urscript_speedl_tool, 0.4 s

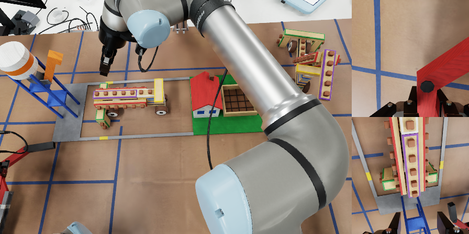R -249 571 430, -44 88 -14, -3 -17 -98, 47. L -640 751 138, -16 98 -14, 98 17 9, 24. Camera 828, -5 91 41, 100 5 0

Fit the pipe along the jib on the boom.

speedl(in_tool([-0.002, 0.007, -0.046, -0.06, -0.05, 0.06]), a=5) # right
rq_move(117) # right
speedl(in_tool([0.011, 0.049, -0.026, 0.09, 0.10, 0.12]), a=5) # left
rq_move(255) # left
